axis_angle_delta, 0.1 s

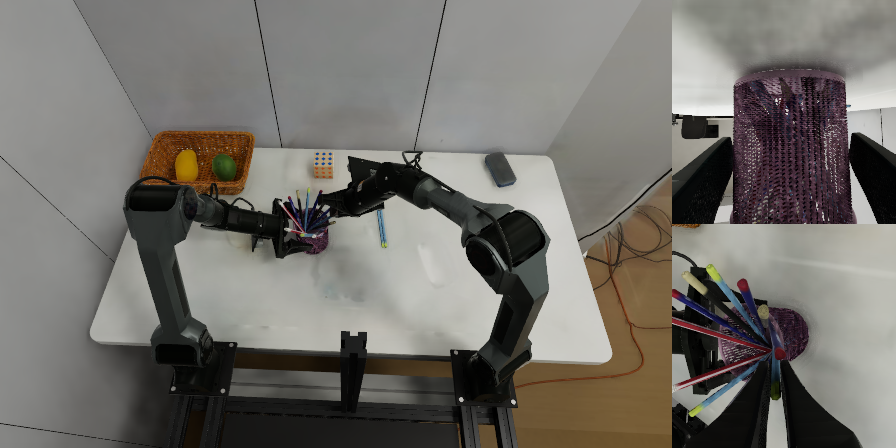R 332 19 139, 20 53 -82, 25 -84 -48, 8. L 326 99 53, 13 -86 -49, 99 16 -2, 84. Camera -191 -8 916, 53 3 -85, 3 -100 -1

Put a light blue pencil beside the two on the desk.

right gripper: 0.0
left position: 0.0 0.0 0.0; rotation: -0.65 -0.76 0.09 0.1; gripper: 7.8
